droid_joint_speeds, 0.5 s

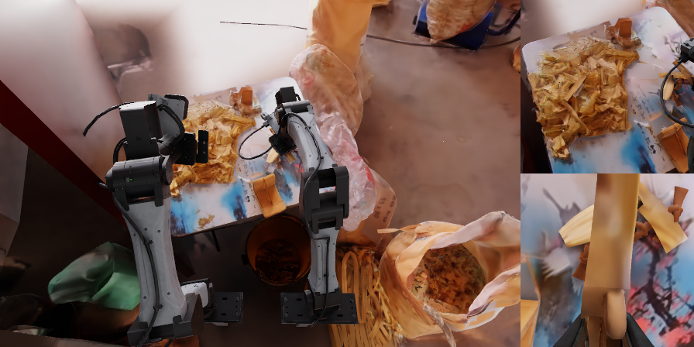R joints 11 124 112 -66 0 -26, 462 -71 115, 21 4 -98, 59 -80 9, 22. L joints 10 73 104 -71 12 10, 307 178 399, 77 -7 -63, -10 -100 -1, 98. Camera -101 0 974, 48 1 -88, 1 -100 0

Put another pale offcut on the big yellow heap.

[0.00, -0.01, -0.02, 0.00, 0.00, 0.00, 0.82, 0.00, 0.00, 0.00, 0.00, 0.00, 0.00, 0.00]
